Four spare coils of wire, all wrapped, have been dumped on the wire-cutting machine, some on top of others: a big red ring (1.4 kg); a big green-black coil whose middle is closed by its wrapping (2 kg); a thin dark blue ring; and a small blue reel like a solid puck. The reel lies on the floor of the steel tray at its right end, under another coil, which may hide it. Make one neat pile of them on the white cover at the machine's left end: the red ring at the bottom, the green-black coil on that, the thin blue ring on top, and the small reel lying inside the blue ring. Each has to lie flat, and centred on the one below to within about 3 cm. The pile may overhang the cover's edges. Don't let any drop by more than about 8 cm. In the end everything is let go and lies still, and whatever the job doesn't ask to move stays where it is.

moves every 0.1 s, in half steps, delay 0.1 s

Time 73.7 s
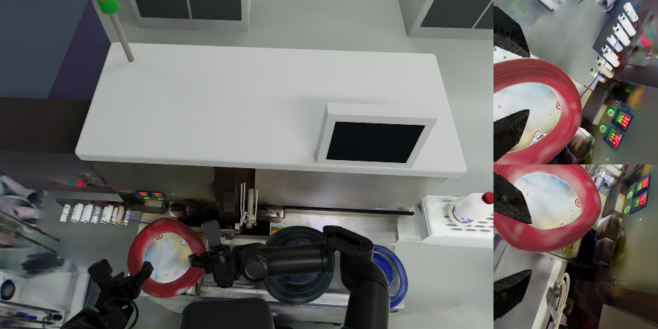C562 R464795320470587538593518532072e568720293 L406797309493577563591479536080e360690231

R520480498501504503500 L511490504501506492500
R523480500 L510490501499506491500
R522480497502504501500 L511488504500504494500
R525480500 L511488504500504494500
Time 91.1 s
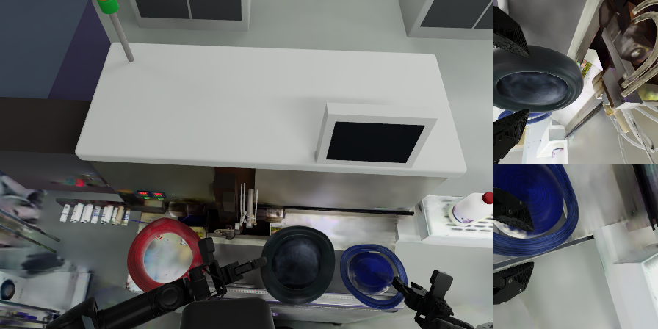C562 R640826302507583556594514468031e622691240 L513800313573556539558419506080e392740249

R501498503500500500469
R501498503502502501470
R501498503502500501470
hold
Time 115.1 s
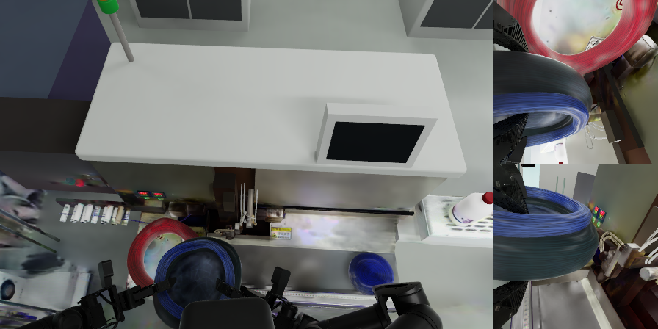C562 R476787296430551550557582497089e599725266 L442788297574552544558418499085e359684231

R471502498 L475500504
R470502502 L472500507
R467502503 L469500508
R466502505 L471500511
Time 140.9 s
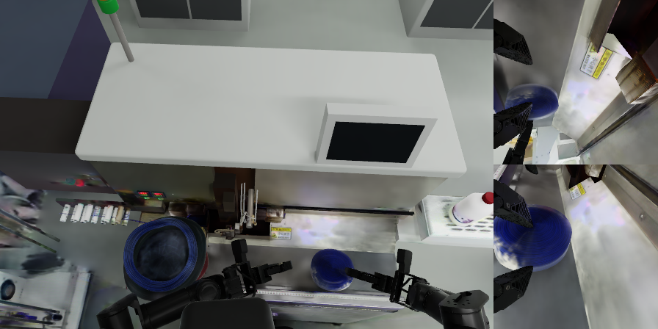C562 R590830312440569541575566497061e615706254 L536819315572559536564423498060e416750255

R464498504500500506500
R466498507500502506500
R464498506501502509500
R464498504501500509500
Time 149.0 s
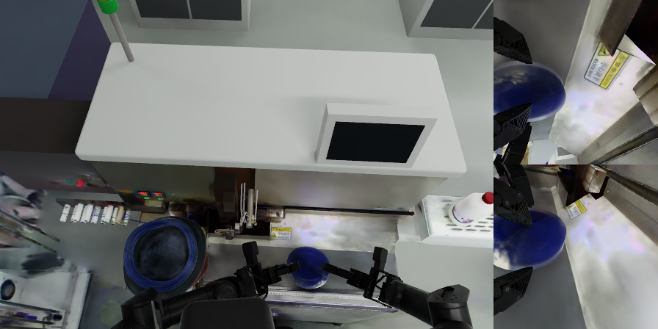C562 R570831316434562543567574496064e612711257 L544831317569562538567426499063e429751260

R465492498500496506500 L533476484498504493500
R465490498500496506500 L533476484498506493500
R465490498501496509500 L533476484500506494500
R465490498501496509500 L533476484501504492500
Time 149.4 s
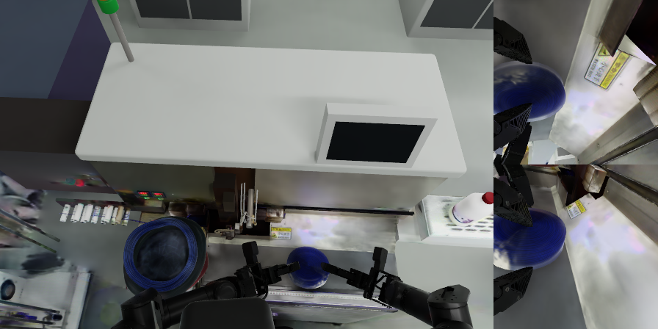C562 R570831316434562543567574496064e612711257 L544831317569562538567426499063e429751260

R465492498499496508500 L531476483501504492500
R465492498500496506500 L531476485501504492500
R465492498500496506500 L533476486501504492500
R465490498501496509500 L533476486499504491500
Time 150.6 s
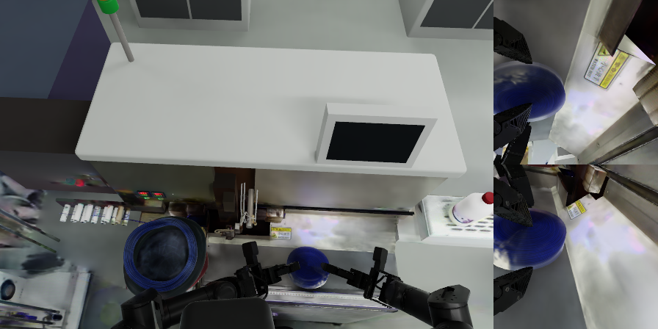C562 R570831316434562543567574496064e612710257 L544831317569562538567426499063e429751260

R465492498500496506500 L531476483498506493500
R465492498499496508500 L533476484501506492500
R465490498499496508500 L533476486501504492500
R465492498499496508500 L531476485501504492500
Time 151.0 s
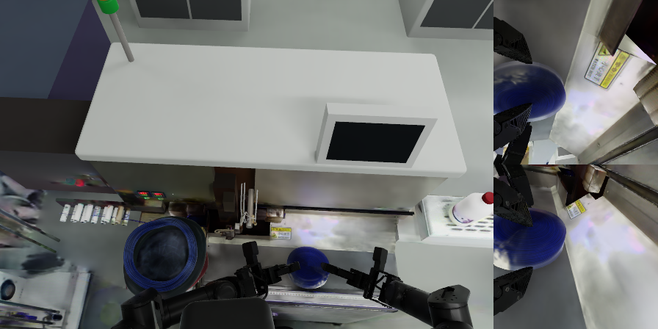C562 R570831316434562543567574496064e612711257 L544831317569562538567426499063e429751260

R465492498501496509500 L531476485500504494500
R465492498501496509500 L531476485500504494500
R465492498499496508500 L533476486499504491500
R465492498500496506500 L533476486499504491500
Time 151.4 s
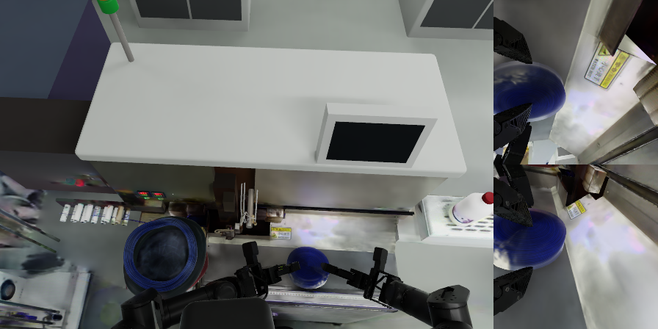C562 R570831316434562543567574496064e612711257 L544831317569562538567426499063e429751260

R465492498500496506500 L531476485501504492500
R465492498499496508500 L531476483500504494500
R465492498499494508500 L531476483500504494500
R465492498501494509500 L533476484501504492500
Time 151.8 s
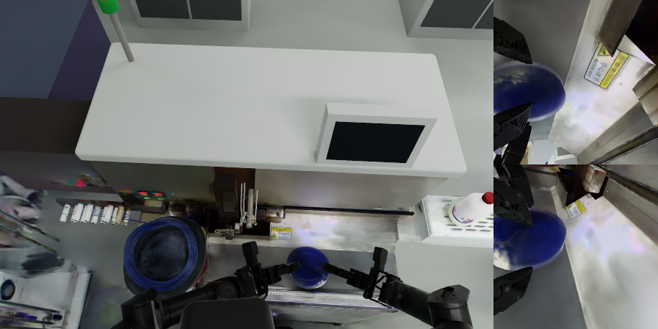C562 R570831316434562543567574496064e612711257 L543831317569562538567426499063e429751260

R465492498502496507500 L533476484501506492500
R465492496500496506500 L533476484499506491500
R465492496499496508500 L531476483498504493500
R465492496499496508500 L531476483500504494500
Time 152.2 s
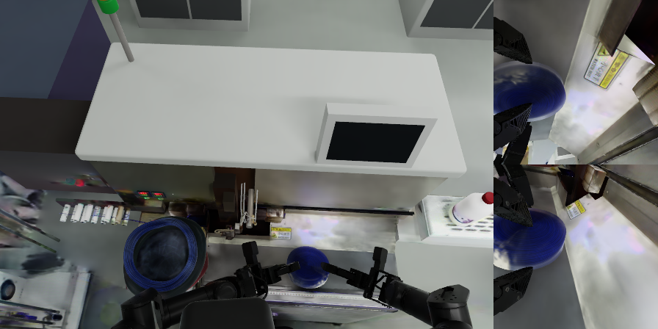C562 R570831316434562543567574496064e612711257 L543831317569562538567426499063e429751260

R465492496499496508500 L533476484501504492500
R465492496500496506500 L533476484501504492500
R465492496500496506500 L533476484499504491500
R465492496499496508500 L531476483498504493500
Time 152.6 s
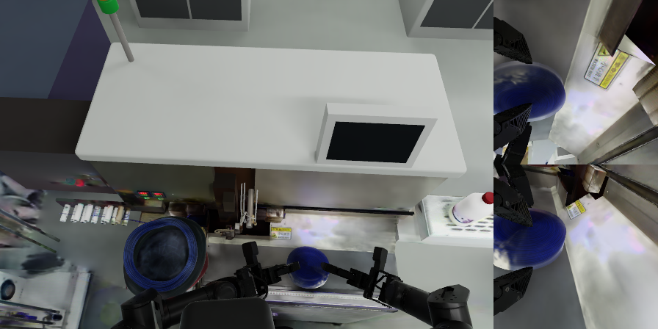C562 R570831316434562543567574496064e612711257 L543831317569562538567426499063e429751259

R465492496501496509500 L531476483500506494500
R465492498501496509500 L533476484501506492500
R465492498499496508500 L533476484501504492500
R465492498500496506500 L531476483500504494500
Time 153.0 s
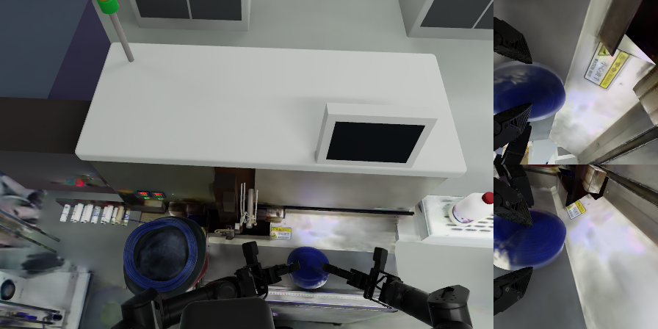C562 R570831316434562543567574496064e612711257 L544831317569562538567426499063e429751260

R465492498500496506500 L531476483498504493500
R465492498500496506500 L533476484499506491500
R466492499499494508500 L533476484501506492500
R465492496499494508500 L531476483501504492500
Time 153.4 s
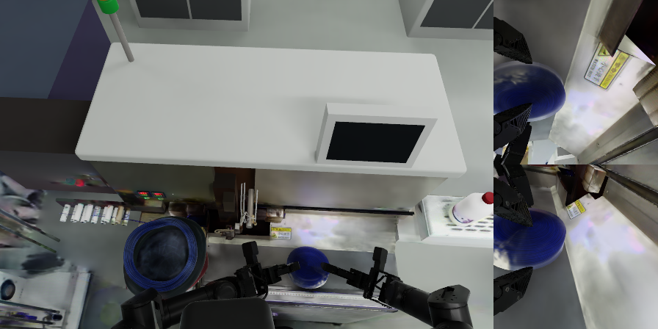C562 R570831316434562543567574496064e612710257 L544831317569562538567426499063e429751260

R458482498502496507500 L534468482500504494500
R452474498502496507500 L538460484500504494500
R448462497501496509500 L534446482501506492500
R446454498500494511507 L527438484500506489507
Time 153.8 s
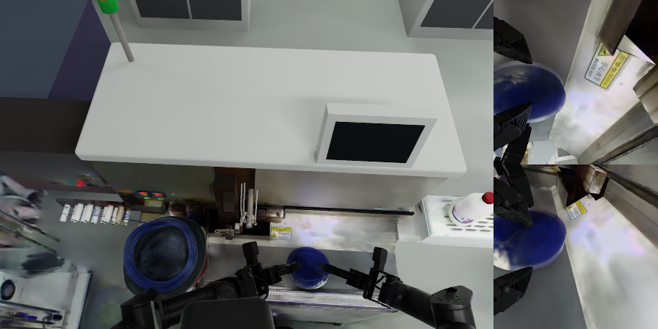C562 R569829316435563543568573495065e614708255 L543829317568563538568427499064e428750259

R443452499500494511500 L525434483500506489500
R445452500501496509500 L528432482501504490500
R450464497501496509500 L532446482501506490500
R456476497501494509500 L536458481501506490500
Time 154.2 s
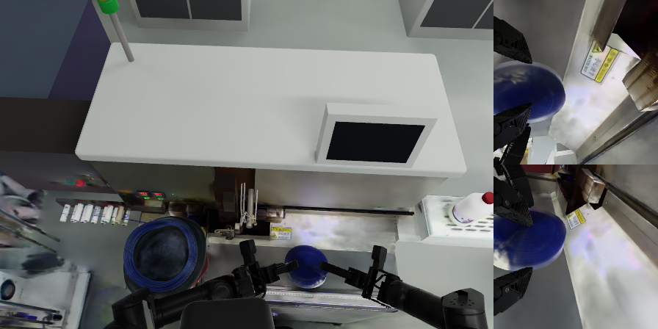C562 R567824316435563543568573495065e616704254 L541824317568563538568427499064e424750260

R456484497500494511500 L538466482500506489500
R456486499500494511500 L538468482500506489500
R456486497500494511500 L538468482500506489500
R456486499501494509500 L536470483501506492500
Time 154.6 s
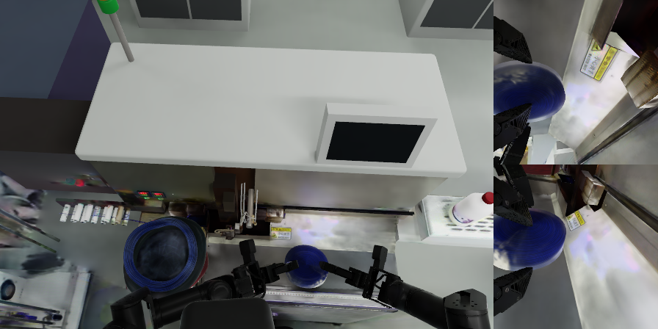C562 R567823316435563543568573495065e617703253 L541823317568562538568426499064e423750260

R456486499501494509500 L536470483501506492500
R456486499501494509500 L536470483501506492500
R456486497500494511500 L536470481500506489500
R456486497500494511500 L536470481500506489500
R432458495500494511500 L512442479501506492500
R405428492501494509500 L485414476501506492500
R395408492503494510500 L475396476501506490500
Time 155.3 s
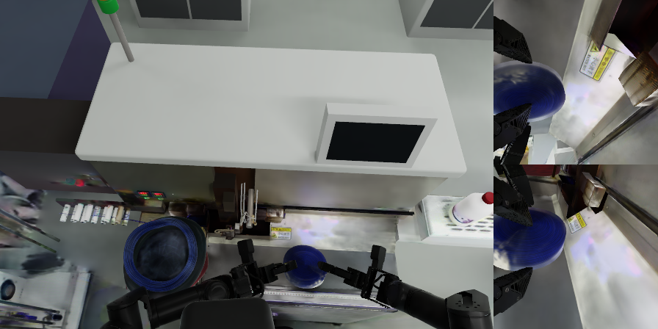C562 R562819315436563543568573495065e618700251 L536818316568563538568427499064e417748259

R397404491502494511500 L475394474500506489500
R397404491502494511500 L475396474500506489500
R397402491502494511500 L473396474501506490500
R398402489502494511500 L474396472501506490500
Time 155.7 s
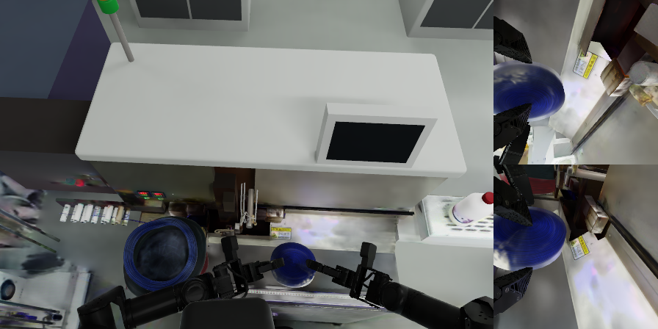C562 R551806314436563543568573494065e621693246 L525806315568563538568427500064e404744258

R398402489502494511500 L474398472501506490500
R397402487502494511500 L472398471501508490500
R397400487503492510500 L470398470501508490500
R397400485503492510500 L470398470501506490500
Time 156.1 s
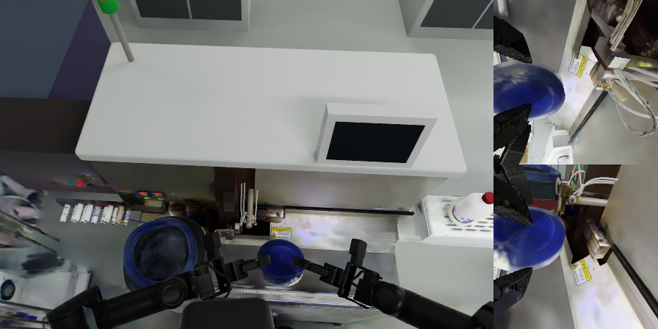C562 R539792313436563543568573494066e622688242 L513791313568563538568426500064e390736255

R397398485502492511500 L470400470501506492500
R396400482502492511500 L468402470501508492500
R393400483505492510500 L466404471501508490500
R409424483503492510500 L480428474501508490500
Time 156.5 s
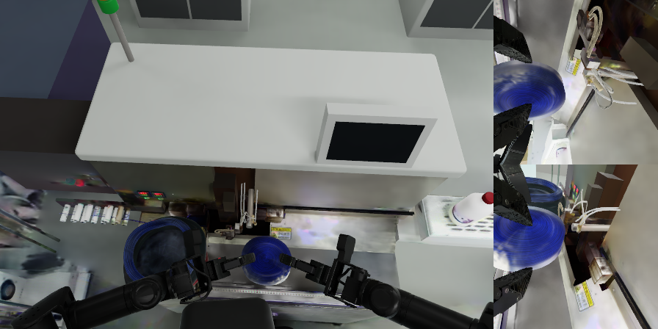C562 R526777312436563544568573494066e623685240 L500776312568563538568426501065e378726252

R425448484502492511500 L496452475501508492500
R431464484502492511500 L502466475501508492500
R432466482501490509500 L504466478501508492500
R431466480501490509500 L502466475501508492500
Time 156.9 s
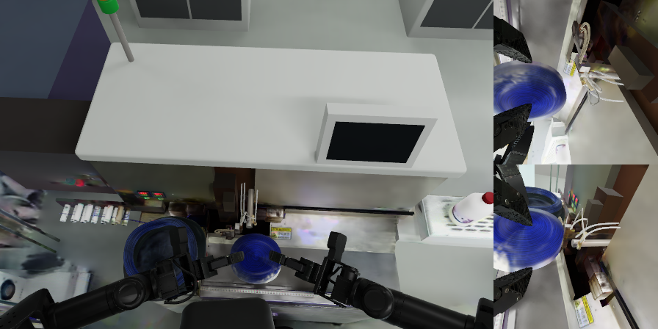C562 R519772312436562545567574494066e622686242 L493771311568563539568426500065e372718249

R432464482501492509500 L502464477501508490500
R431464480500490511500 L502464477500508489500
R443468480500490511500 L514468477499506491500
R443472482503492510500 L514472479501506492500
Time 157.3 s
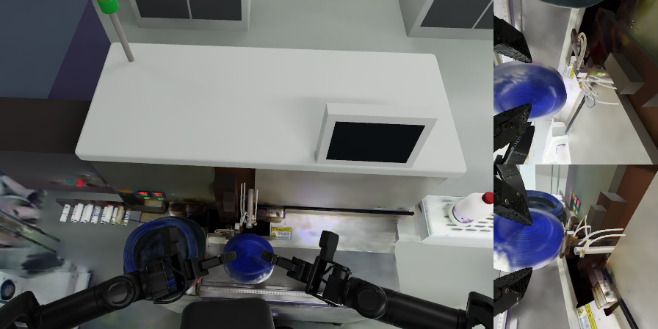C562 R513769312435562544567574494066e621689246 L487769311568563538568426500065e368712246

R436476482501492509500 L508474477501508492500
R430480477501490509500 L502478477501508492500
R432480476501490509500 L501478479501508490500
R432478476501490509500 L502478477500508489500
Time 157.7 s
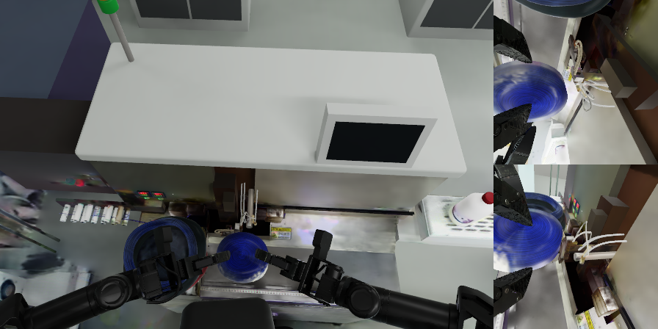C562 R508769313436562545567574494066e620692250 L482769311568562539568426499065e365707244

R430478475499490508500 L501480479499506491500
R430478475499490508500 L500480481499506491500
R435478475500490511500 L505480480499506491500
R436478477500490511500 L505480480501506492500
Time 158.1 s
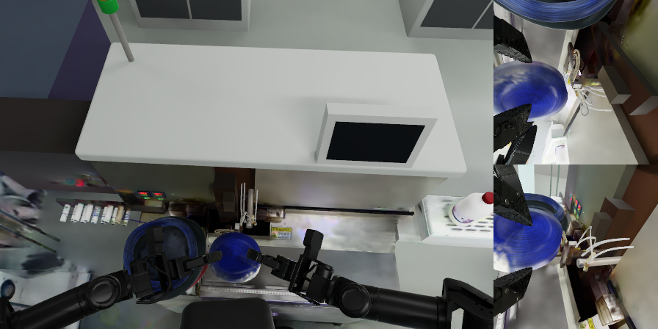C562 R502769313436562545567574494066e618696255 L476769311568562539568426500065e363701242

R434478477501490509500 L505480480499508491500
R434478477501490509500 L502480482499508491500
R433478479501490509500 L502478484501506490500
R433480479501490509500 L502478482501506490500
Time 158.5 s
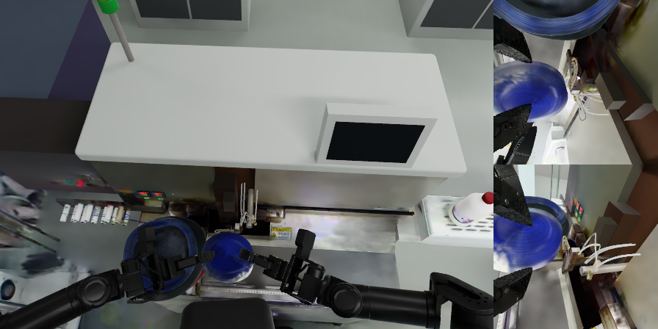C562 R496769313436562545567574493066e615700260 L470769311568562539568426499065e361696239

R433480479501490509500 L502480482499506491500
R436480477501490509500 L505480480499508491500
R440478479504490508500 L508480484499508491500
R439478481504490508500 L508480484500506489500
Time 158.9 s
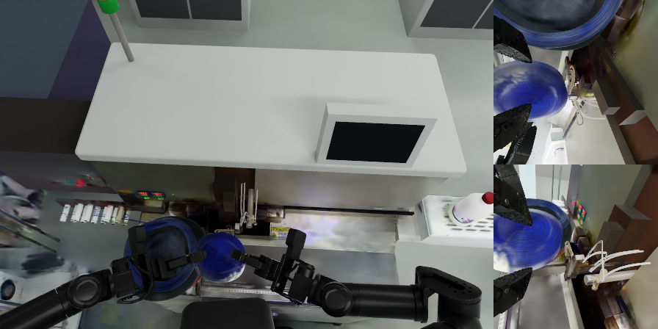C562 R490769313435562544567574494066e612704264 L465769312568563538568427500065e360692237

R439478481501492509500 L506480483500506489500
R437478480501492509500 L505480480499506491500
R436478482501492509500 L504480482499506491500
R438478484504490508500 L506480483500506489500
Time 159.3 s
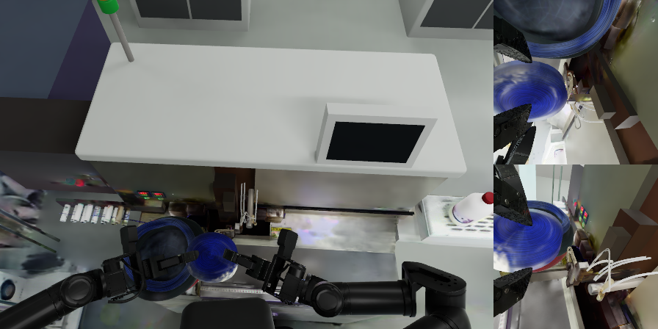C562 R484769313435562544567574493066e608708269 L458770312568563538568427500065e360687235

R440476485504490508500 L505480485500508489500
R440476483504492508500 L506482483499508491500
R441474486503492510500 L510480484501506492500
R441476486501492509500 L510482484500506489500
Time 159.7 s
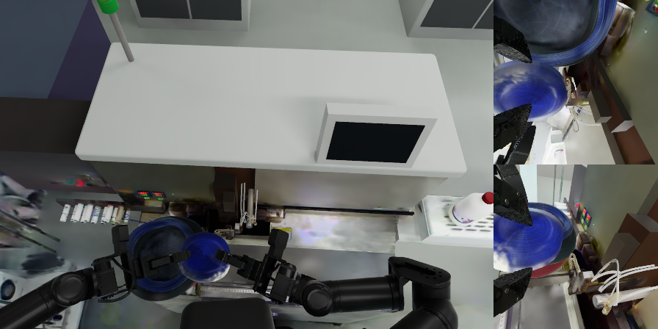C562 R478770313435562544567574494066e603712273 L452769312568563538568427499065e359684233

R443476488502494507500 L507482486500506489500
R441474488504492508500 L507484486499506491500
R440474489503492510500 L507484486499506491500
R440474489503492510500 L507484487500506489500
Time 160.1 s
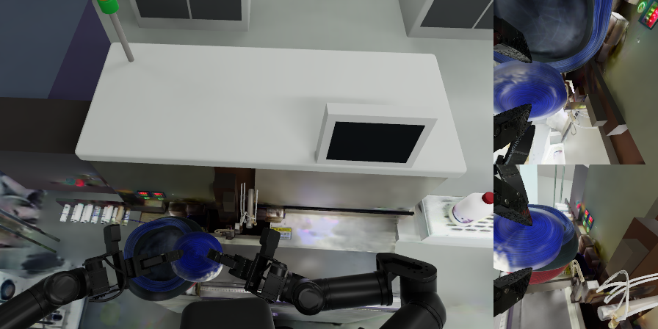C562 R473770313435563543567574494066e598715276 L447770313568563539568427499065e359681232

R439474491504494508500 L507484487500506489500
R442474490504494508500 L507484486499506491500
R445474489503492510500e468522512 L509482486499506491500
R446474491504492508500 L511484487499508491500
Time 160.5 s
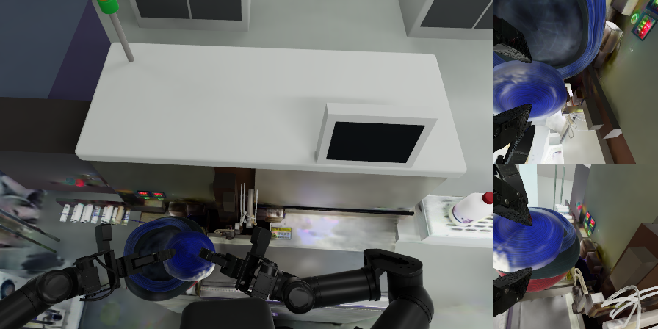C562 R467770314435563543567574494066e593718280 L441770313568562539568427499065e359679231

R445474493504494508500 L510484489500508489500
R443474495506494508500 L507484492500506489500
R443474495506494508500 L507484492499506491500
R443474495504494508500 L507484492499506491500
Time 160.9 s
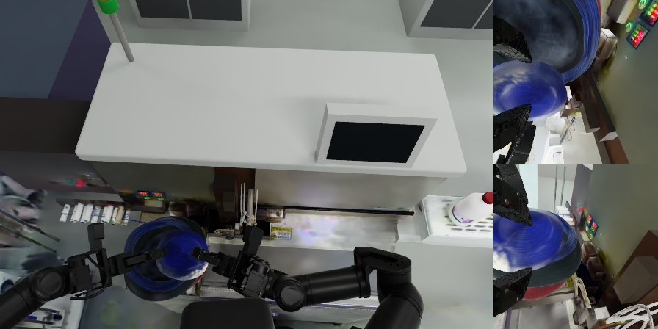C562 R461770315435563543567574494066e588721282 L436770314568562538568427499065e359677231

R443474495503494510500 L507484492500506489500
R444474495503494510500 L509484493500506489500
R447472494504494508500 L512484491499506491500
R450472493504494508500 L513484492499506491500
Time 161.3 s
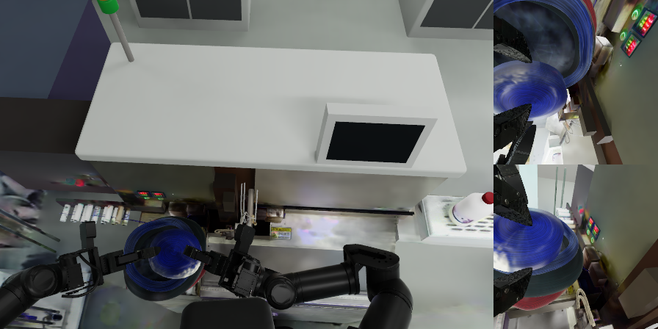C562 R455771316435562543567574494066e582723284 L430770315568563538568427499065e359677230

R451472493504494508500 L515484493500506489500
R453472494504494508500 L518486491500504489500
R456472493504494508500 L520486492500504489500
R458472494504494508500 L522486491500506489500
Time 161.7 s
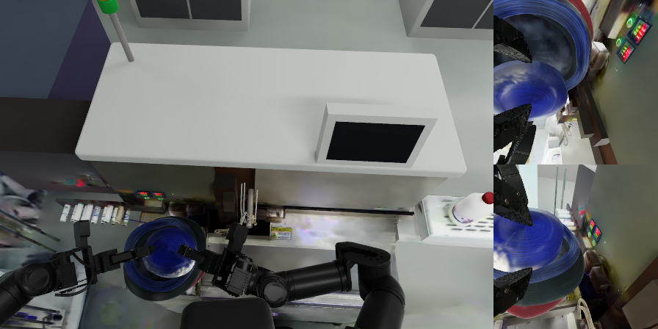C562 R451771317435562543567574494066e578724286 L426770316568563539568427499065e359676230

R460474492504494508500 L523486489497506490500
R462472493504496508500 L524484492497506490500
R464472494504496508500 L528484493500506489500
R466474494504494508500 L528484493500504489500
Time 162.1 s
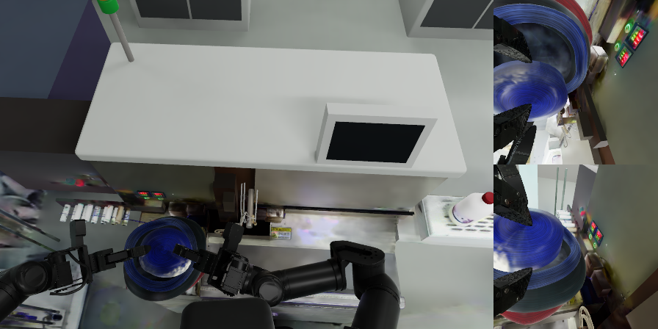C562 R448771317435562543567574494066e575725287 L423770316568563538568427499065e359676230

R467474492504494508500 L531486492500504489500
R467474492504494508500 L529486491500504489500
R465474492504494508500 L529486491500506489500
R465474492504496508500 L529486491500506489500
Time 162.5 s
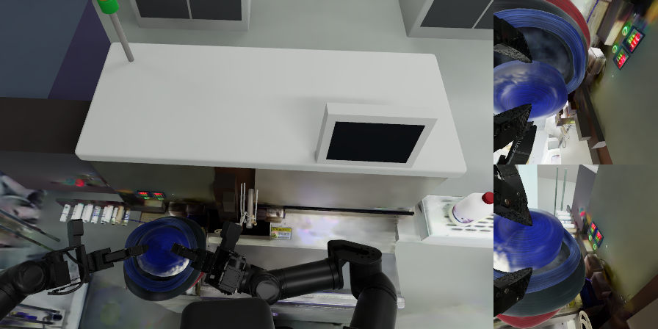C562 R446771318434562543567574494066e573725288 L421770316568563538568427499065e359676230

R467474492504496508500 L529486491500506489500
R467474491504494508500 L531486492500506489500
R467474491504494508500 L531486492500506489500
R467474492504494508500 L530486494500504489500
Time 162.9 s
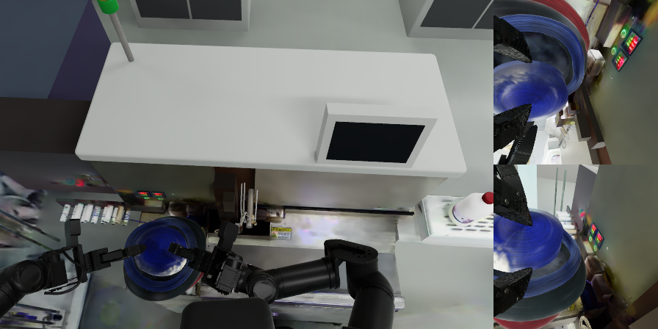C562 R444771318434562543567574494066e572725288 L419771316568563538568427499065e359676230

R467474492504494508500 L530486494500504489500
R467472491504494508500 L530486494500506489500
R470472489504494508500 L532486492500506489500
R472474490504494508500 L534486493499504491500
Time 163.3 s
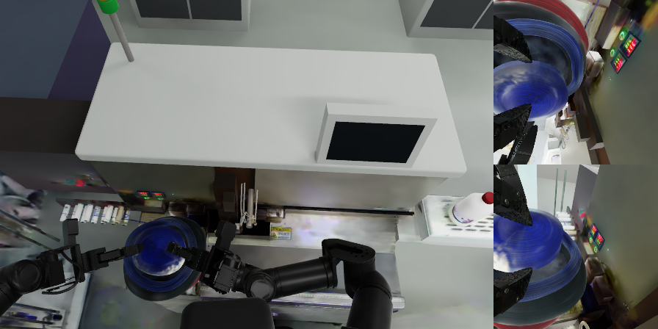C562 R443771318434562543567574495066e570725288 L417771317568562538568427499065e359676230

R474474489502496507500 L537484492499504491500
R476474489502496507500 L539484492500506489500
R476474489504494508500 L539484491500506489500
R477474488504494508500 L539484491500506489500
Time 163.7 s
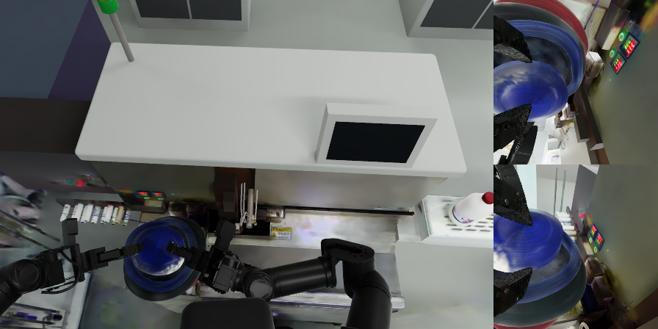C562 R443771319435562543567574494066e570726289 L417771317568563538568427499065e359676230

R477474488504494508500 L539486491500504489500
R477474488504494508500 L539486491500504489500
R474480491504494508500 L537490492500506489500
R471484492504494508500 L534492493500506489500
R469486491502494507500 L532496494500506489500
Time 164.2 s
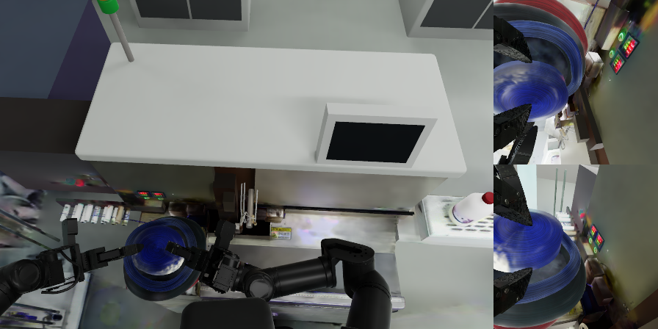C562 R442771319434562543567574495066e570726289 L417771317568563538568427499065e359677230

R471486487502494507500 L532496492500504489500
R471486487504494508500 L534494493498504489500
R472486488504494508500 L536494494499504491500
R475486487502494507500 L537494492500506489500
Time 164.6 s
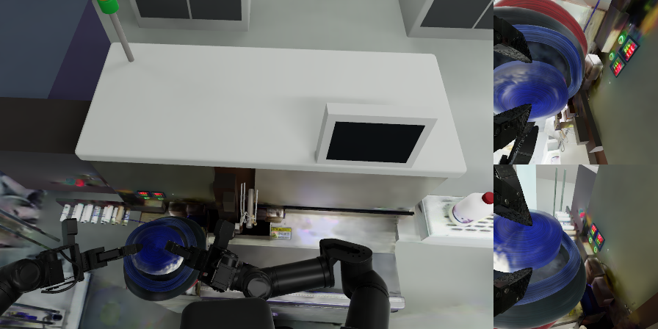C562 R441772320434562543566575494066e569726289 L416773318568563538568427499065e359678231

R476488485502494505500 L539496491500506489500
R476488483502494505500 L539498491500504489500
R476488483504494508500 L539496491499504491500
R476488483504494508500 L539496491499506491500
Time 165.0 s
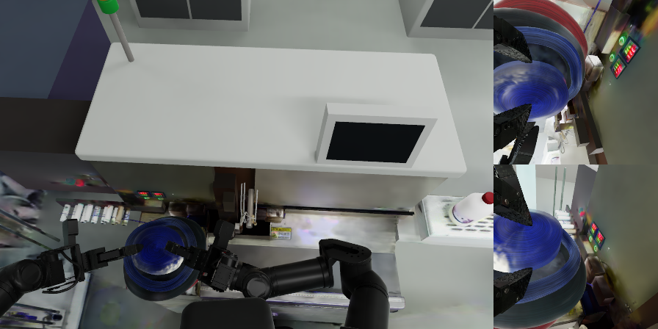C562 R441774320434562543566575495066e568727288 L416774318568563538568427499065e359679231

R476490485502494507500 L539496491500506489500
R477488486502494507500 L539496492500504489500
R476488485502494507500 L539496492500504489500
R476488485502494505500 L539496492500504489500
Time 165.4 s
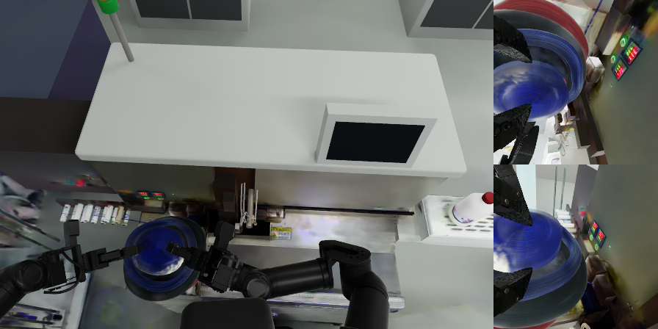C562 R441776320434562543566575494066e568727288 L416776318568563538568427499065e359680232

R476484483502494505500 L539492492500504489500
R476480483502494507500 L539488491500506489500
R476478485504494508500 L539486492500506489500
R476478485504494508500 L539486492500504489500
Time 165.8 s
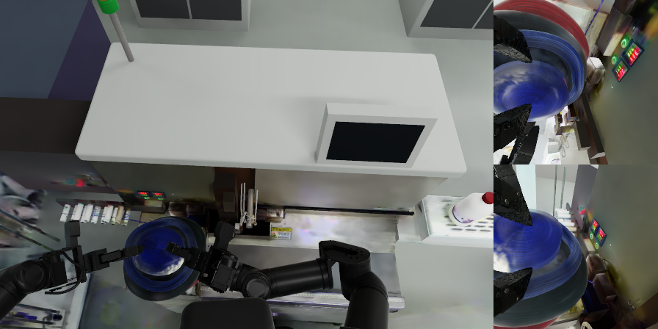C562 R441777320434562543567574494066e568727288 L416777317568563538568427499065e359680232

R476478485504494508500 L538486494500504489500
R476478485502494507500 L539486492500504489500
R476478485502494507500 L539486492500504489500
R477478486502494507500 L539486492500504489500
R477478486504494506500 L539484492500506489500
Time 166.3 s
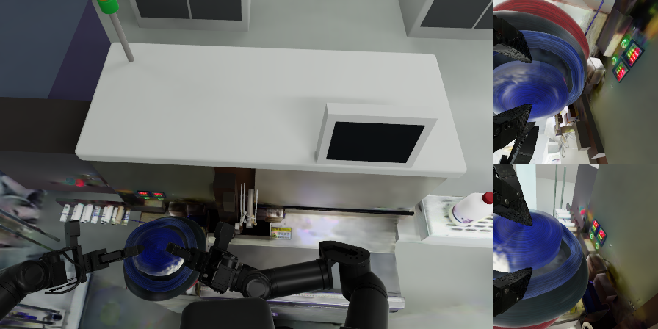C562 R441777320434562543566575494066e568728287 L416777317568563538568427499065e359681232

R482484490504494506500 L527488495500506489500
R489490494502494507500 L518494498500504489500
R491490495502494507500 L518494498499504491500
R498492499 L511494498500504494500
